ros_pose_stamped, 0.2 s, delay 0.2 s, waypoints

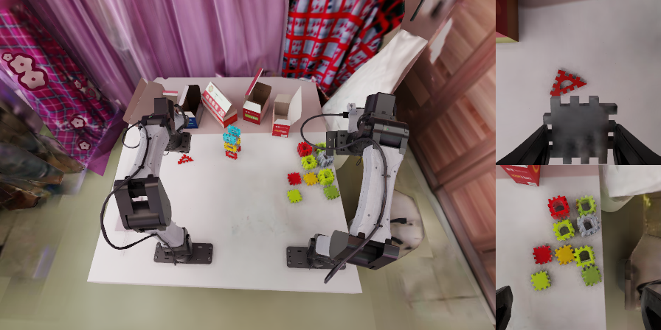R 278 -272 294, 44 1 -90, 2 -100 0, 98. L 350 262 143, 31 -3 -95, -7 -100 1, 50. Camera -140 3 944, 47 1 -88, 4 -100 0
right_pose: {position: {x: 0.2777, y: -0.2722, z: 0.2936}, orientation: {x: -0.974, y: -0.008, z: -0.228, w: 0.001}}
right_gripper: {position: 0.0981}
left_pose: {position: {x: 0.3497, y: 0.2617, z: 0.1431}, orientation: {x: 0.987, y: -0.036, z: 0.156, w: 0.010}}
left_gripper: {position: 0.0500}

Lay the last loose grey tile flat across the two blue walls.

right_pose: {position: {x: 0.2776, y: -0.2721, z: 0.2938}, orientation: {x: -0.973, y: -0.008, z: -0.229, w: 0.001}}
right_gripper: {position: 0.0982}
left_pose: {position: {x: 0.3672, y: 0.2098, z: 0.1794}, orientation: {x: 0.984, y: -0.049, z: 0.171, w: 0.010}}
left_gripper: {position: 0.0465}
